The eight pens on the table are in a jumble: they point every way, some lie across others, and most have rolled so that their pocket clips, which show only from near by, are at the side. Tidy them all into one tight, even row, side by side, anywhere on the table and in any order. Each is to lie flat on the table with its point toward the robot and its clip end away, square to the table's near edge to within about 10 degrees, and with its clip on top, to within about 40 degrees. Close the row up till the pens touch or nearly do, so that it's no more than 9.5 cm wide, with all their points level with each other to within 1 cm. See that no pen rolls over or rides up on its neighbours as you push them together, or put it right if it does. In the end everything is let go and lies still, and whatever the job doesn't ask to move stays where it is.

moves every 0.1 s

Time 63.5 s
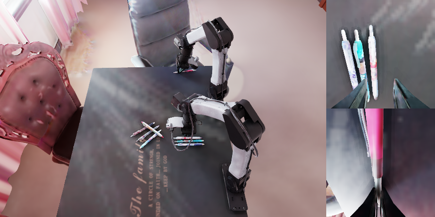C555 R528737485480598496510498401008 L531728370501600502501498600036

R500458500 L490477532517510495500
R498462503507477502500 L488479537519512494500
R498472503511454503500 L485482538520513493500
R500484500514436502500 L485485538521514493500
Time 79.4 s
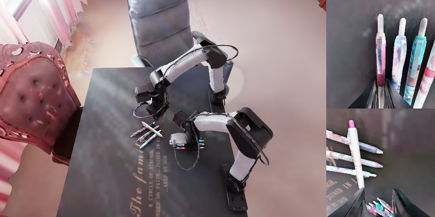C555 R495721385498599486561512578037 L534738352502600499499501600015

R484504488512504499500 L498465503
R485504489512503499500 L497458504
R486503491511503499500 L495462488
R488503493510502500500 L494471474
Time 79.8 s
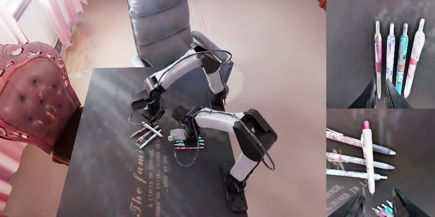C555 R491721380501600491563506578037 L532729352501600500498500600015

R491503497509502500500 L495481470
R493503499508502500500 L497486472
R494502500508501501500 L500489476499504499500
R494502500507501501500 L500490477500504499500
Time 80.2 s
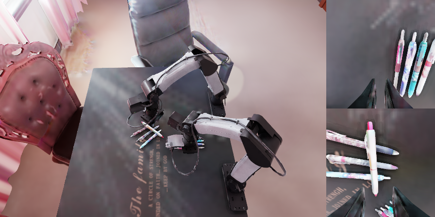C555 R490722379502600494564503577037 L530726343502600500496500600015

R494502500507500501500 L499489481500504500500
R494502500506500501500 L500490484501504501500
R494503501506500502500 L501491488500503501500
R495503501506500502500 L501492489
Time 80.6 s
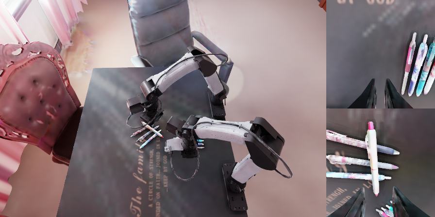C555 R489722378502600495565502576037 L529724338502600500497500600015

R495503500506499502500 L501492490
R494502500506499502500 L500492490
R495502500505500501500 L500492490
R496501501503500501500 L501493493
